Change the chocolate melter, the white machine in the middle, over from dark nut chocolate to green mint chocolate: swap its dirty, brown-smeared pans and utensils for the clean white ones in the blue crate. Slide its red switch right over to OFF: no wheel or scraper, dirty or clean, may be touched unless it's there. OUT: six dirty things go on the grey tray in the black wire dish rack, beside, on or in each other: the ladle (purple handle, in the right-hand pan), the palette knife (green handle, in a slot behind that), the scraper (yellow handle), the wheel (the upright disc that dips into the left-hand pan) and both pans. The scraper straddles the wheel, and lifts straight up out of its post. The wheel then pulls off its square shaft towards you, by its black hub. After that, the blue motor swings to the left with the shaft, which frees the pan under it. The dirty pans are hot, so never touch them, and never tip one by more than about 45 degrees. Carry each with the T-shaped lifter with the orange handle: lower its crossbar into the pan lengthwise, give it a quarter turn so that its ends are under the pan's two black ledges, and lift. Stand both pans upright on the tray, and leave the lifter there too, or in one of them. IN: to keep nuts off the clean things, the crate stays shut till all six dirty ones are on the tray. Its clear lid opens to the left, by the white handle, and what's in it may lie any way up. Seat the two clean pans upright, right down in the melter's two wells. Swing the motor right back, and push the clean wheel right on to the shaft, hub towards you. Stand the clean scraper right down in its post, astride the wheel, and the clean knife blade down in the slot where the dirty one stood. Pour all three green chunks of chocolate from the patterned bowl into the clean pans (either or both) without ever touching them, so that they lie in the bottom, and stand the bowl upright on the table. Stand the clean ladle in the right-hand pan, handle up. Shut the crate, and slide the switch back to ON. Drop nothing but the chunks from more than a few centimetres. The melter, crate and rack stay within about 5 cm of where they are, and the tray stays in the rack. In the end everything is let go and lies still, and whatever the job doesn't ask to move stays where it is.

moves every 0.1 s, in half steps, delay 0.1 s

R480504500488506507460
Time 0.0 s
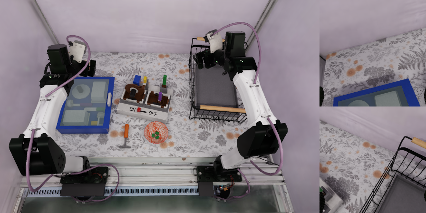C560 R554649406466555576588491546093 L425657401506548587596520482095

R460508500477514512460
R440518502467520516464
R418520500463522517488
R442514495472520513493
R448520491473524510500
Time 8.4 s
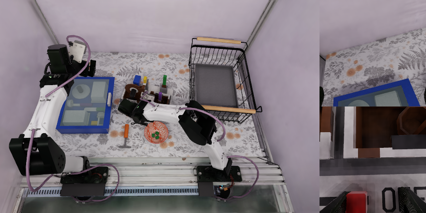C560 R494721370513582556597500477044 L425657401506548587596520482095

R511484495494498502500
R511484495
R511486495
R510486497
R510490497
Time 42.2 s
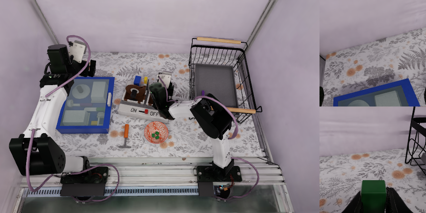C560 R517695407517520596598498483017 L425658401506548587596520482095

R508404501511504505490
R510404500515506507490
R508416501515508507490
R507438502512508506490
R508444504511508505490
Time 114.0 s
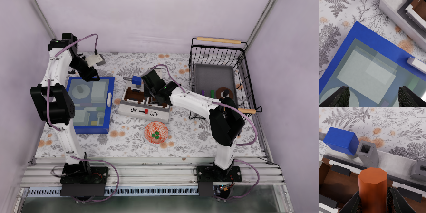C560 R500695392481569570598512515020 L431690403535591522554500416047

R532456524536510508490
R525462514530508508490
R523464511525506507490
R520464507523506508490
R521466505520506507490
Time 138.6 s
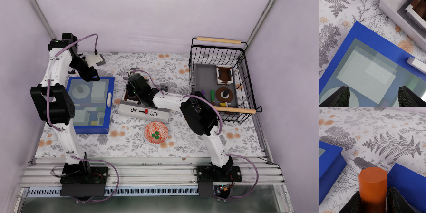C560 R470706406452552571586510550020 L431690403535591522554500416047

R463488480494442499490
R463488480493442498490
R462488478495442496490
R462498476494444495490
R466514470491442492490
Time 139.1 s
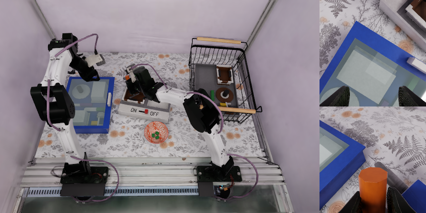C560 R466703406436554555570511570020 L431690403535591522554500416047

R469522468487442489490
R471516467491442492490
R474506467494442495490
R477504462496442498490
R480502460497440500490
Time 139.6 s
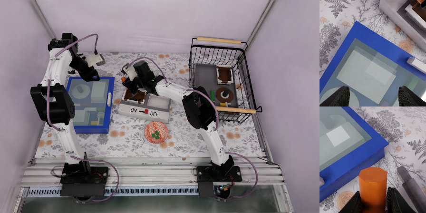C560 R462705404428559536552512585020 L431690403535591522554500416047

R489502458498440501490
R495502456498440501490
R502504456498440501490
R507504455498440501490
R506500461500444503490
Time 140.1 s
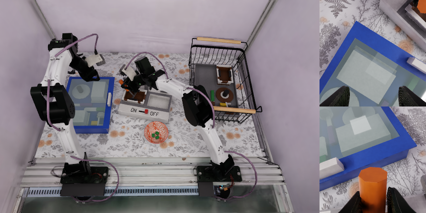C560 R461705399421560513526512596020 L431690403535591522554500416047

R506496468501448504490
R505482474501460504490
R506470478502472506490
R507470482502480506490
R505474486500486507490
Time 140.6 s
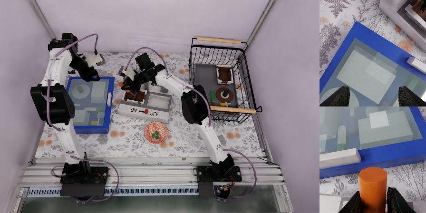C560 R461705397421561499509512599020 L431690403535591522554500416047

R505476489500488507490
R503480490499490508490
R503480490499490508490
R503480490499490508490
R501482492499492508490
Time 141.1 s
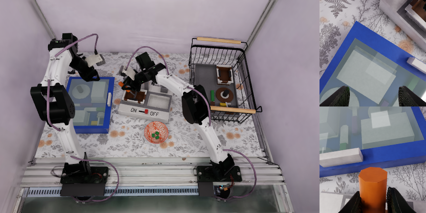C560 R461704396420560498506512599020 L431690403535591522554500416047

R500482493499494506490
R497486492501496504490
R497488492
R496490495
R496490495
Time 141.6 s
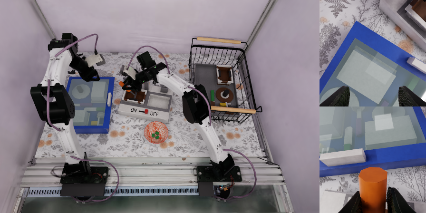C560 R462703396419559495504513599020 L431690403535591522554500416047

R498490497
R499490498
R500492500
R500492500
R500492500
R500492500
R501492502
R500494500
R500496500
R500496500
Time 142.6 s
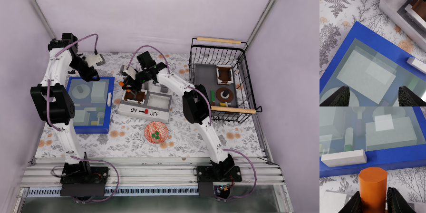C560 R462702396419558495504513599020 L431690403535591522554500416047

hold
hold
hold
hold
hold
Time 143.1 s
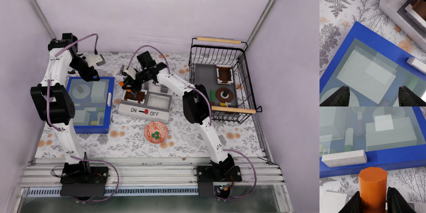C560 R462702396419558496504513599020 L431690403535591522554500416047

hold
R502482499499500498490 L500500500500500500488
R504464495498500497490 L500500500500500500488
R506444491495500496490 L500500500500500500491
R506426488495500496490
R512412489495502496490
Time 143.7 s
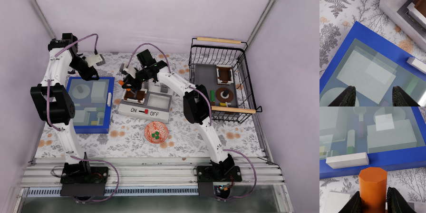C560 R462694396419558496504513599020 L431690403535591522554500416035

R519410489495504496490
R521414487494504495490
R527418493496508495490
R532418496498510497490
R537438503496514495490
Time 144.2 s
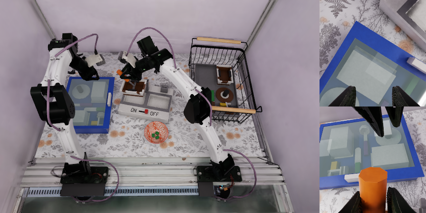C560 R463675394417555498505510599020 L431690403535591522554500416035

R534464505495514494490
R543456508498518494490
R552450509498520494490
R560442511498522494490
R569440516499526496490 L514496509496492505500
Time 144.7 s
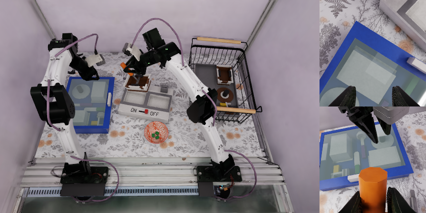C560 R470664395417556505513511598020 L431690403535591522554500416035

R575444522499530496490 L526492518495484511500
R577448523500530497490 L533490528495478516500
R579454526500532497490 L551494522490474520500
R576464533502532499490 L557506510487470522500
R574476537500534497490 L556512499483466525500
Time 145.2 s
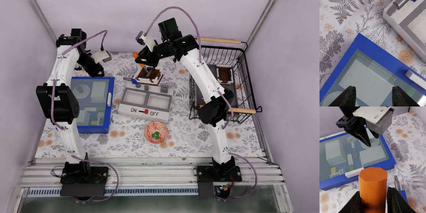C560 R486651398419555519530512595020 L440688407526594524560503420035

R576482543503534498490 L561516485485466526500
R577482548503536498490 L561514482487466529500
R576482546504534499490 L558516477489466528500
R578482549507536500490 L556514471492466530500
R580486548507536500490 L554516465496464532500
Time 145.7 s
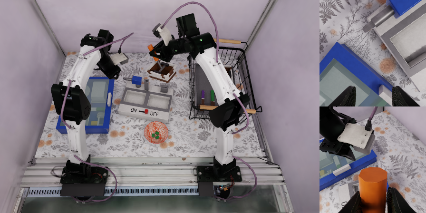C560 R503645403425555536549512586020 L458690401508598519570508429035

R576490549506534498490 L548516464498466531500
R578492552507536500490 L545516460502466533500
R581496557507536500490 L540518453503468535500
R578504552504536499490 L528520454506468535500
R581502557507536500490 L525520449509470536500
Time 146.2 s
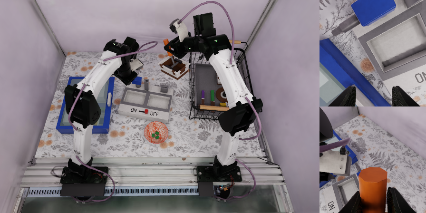C560 R519643408433554551565511575020 L472691393491598520576520438035

R583502558507536500490 L522518449512470536500
R579504556507534500490 L514512455515472534500
R581506560507536500490 L511506455520474535500
R584510560509536498490 L507506455523476535500
R580512558509536498490 L499504458525478534500
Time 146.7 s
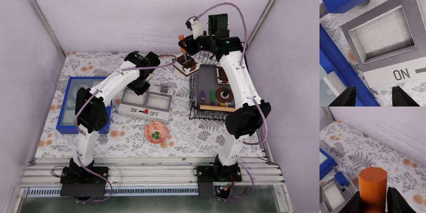C560 R534643415443553563578511561020 L480695382473593525577536447035

R582514561510536500490 L499496461530480530500
R586516563510536500490 L494492465534482530500
R585516564510536500490 L491486467536484528500
R586522566512536499490 L489480471539486526500
R586526566512536499490 L488474474542488524500
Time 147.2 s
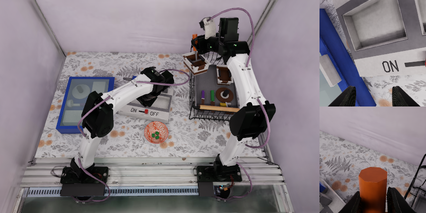C560 R548647421455551573588511547020 L484698374460585533573552456035

R585528564512536499490 L485472476541490522500
R585532564512536499490 L480466480544492520500
R584536567513536498490 L479462481547494520500
R581542567512534499490 L475462483547496520500
R574550567512532499490 L476464488549498519500
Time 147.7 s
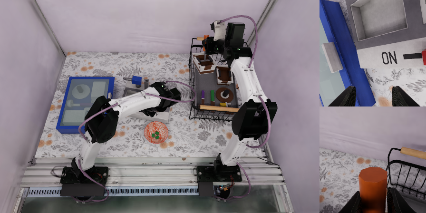C560 R564654428470549582595511529020 L484700367449572547566568469035

R571560570510530497490 L473466490549500519500
R568572572509528498490 L470466492547502517500
R560590572506526498490 L464468499547504517500
R557606575503524498490 L462468503549506516500
R552614571502522496490 L459472505547506517500
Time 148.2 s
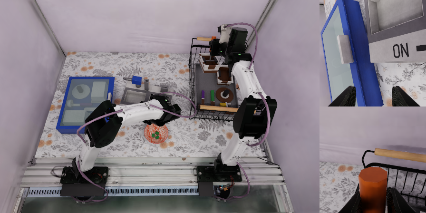C560 R572662434478545587598511519020 L479701362442558557558579479035

R543618565500518497490 L447478509544506520500
R537618560500516497490 L435484510541506522500
R530614555500514497490 L427488512537506523500
R524602547500512497490 L422488512531504522500
R520592537499512496490 L419490515527500520500
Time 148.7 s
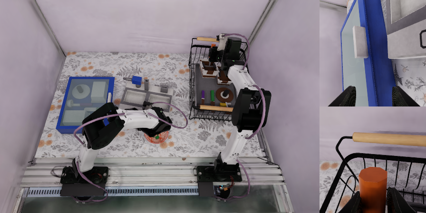C560 R576679440482547586598512514020 L467705360436541565545589489035

R518582531499510496490 L414490518524498519500
R517576527501510494490 L440484517521500515500
R516580525501508494490 L470476517519504509500
R514590519495508496490 L495470516518506504500
R515594517489508495490 L501470514517508503500
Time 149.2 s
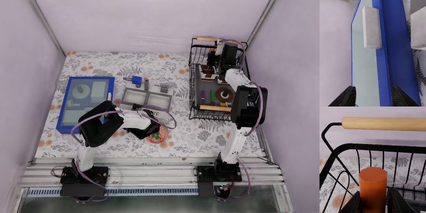C560 R577688441483548586599512512020 L457707361431533564538592494035

R514588512485508496490 L499470513515506504500
R514576512488508497490 L498472511512506503500
R515574511478508497490 L497474510511506505500
R515578511468508496490 L496480508508504504500
R514580512463506497490 L495488504504502505500
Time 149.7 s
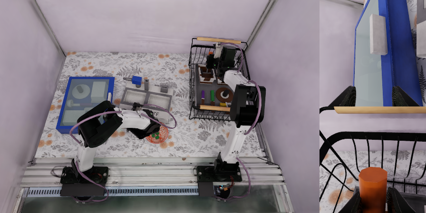C560 R577693440483552583598513511020 L457704362433529568539592498035

R514564519468506496490 L496496501
R514552522473506497490 L494500499
R515548524476506498490 L496502498
R516548525478506497490 L499504498
R516552518479506495490 L499504498
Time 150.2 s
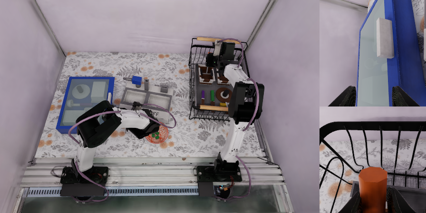C560 R577694443483562577598515510020 L457703362432527568537593499035

R515554514482506496490 L499504498
R514554509486506495490 L502506499
R514550512489506495490 L502506499
R513546515491506494490 L502506499
R513546515491506494490 L502504499
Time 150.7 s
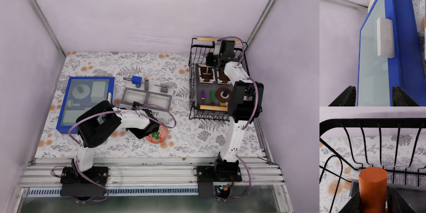C560 R577695443483564575598516509020 L457703362432527568537593499035

R512544513492506496490 L500504500
R510534507493504498490 L500504500
R507520502 L502504499
R504510499 L502504499
R504506499 L500504500
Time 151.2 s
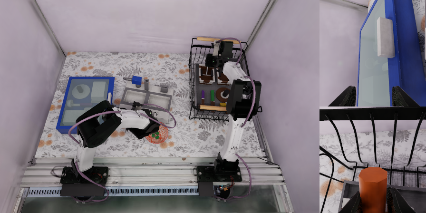C560 R578700445485566573599515507020 L457703362432527568537593499035

R503506498 L500504500
R502504499 L502504499
R500504497 L500504500
R500504497
R500504497
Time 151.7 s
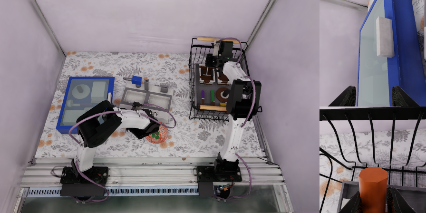C560 R579700445486566573599514506020 L456703362432528568536593499035

hold
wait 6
R499502498500500500520
R499502498500500500520
R499502498500500500517
hold
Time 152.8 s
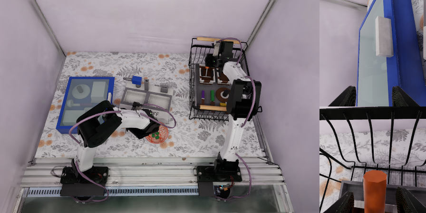C560 R579700445486567573599514506039 L457704362432528568537593499035

hold
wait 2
L495520514502502496500
L490540530502504493500
R503484478 L476552538504504495500
R507462455 L471548541505504496500
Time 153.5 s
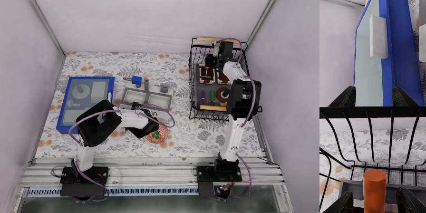C560 R579702444486567573599514506039 L453710364431530566537593497035

R507454455 L486524535509506496500
R499416448509492498500 L489506528512508496500
R489394448512484499500 L484496522513508498500
R464408434510472497500 L469492512513504501500
R442424431507460500500 L464488509511502502500
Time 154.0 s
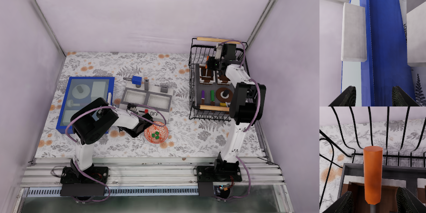C560 R580695435485567572599513508039 L447717367432532566538592494035

R435448436504458499500 L473484507511502502500
R430458435503452500500 L485480506511504502500
R419462430506448501500 L499476508513504501500
R424462437506452501500 L499478508511502502500
R417456432510450503500 L498466507513500501500
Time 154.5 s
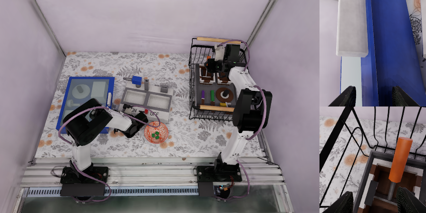C560 R571690425470567568595513529039 L444718367433533566538592493035

R416450430511446505500 L495452504512498499500
R427458434508452504500 L495450504512498499500
R423456430511450505500 L491438502509498496500
R422458424512448506500 L487434502508496494500
R430464428509454506500 L487438502506496495500
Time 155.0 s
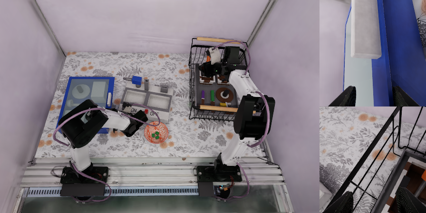C560 R561686416454563563585512551039 L443714367434534567541591495035

R426460423513450508500 L477426499502494493500
R424456420516448508500 L467416499498494494500
R433464425513454508500 L466420498496494495500
R433460425514454509500 L459408498496494495500
R437460425514454509500 L458406496495496494500
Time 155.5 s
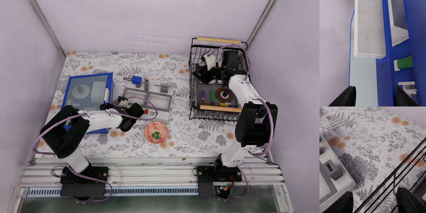C560 R552681406440558555572509569039 L440703368436541565550586496035

R438464419513454511500 L456404498494496492500
R437462415514452512500 L450398497495496489500
R438462412515452514500 L447400499493496488500
R440464412515452514500 L446408497492496486500
R442464411515454514500 L443412497493498483500
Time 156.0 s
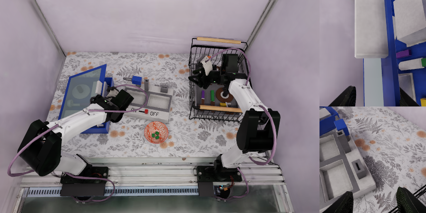C560 R544677394426550544554504584039 L430686368438551560561579496035

R444464410515454514500 L443416497493500483500
R448468412513458515500 L444422499494502482500
R459472431509468513500 L440426499493504480500
R472478451503476510500 L437430499495504479500
R480482465502482509500 L437434499496504478500
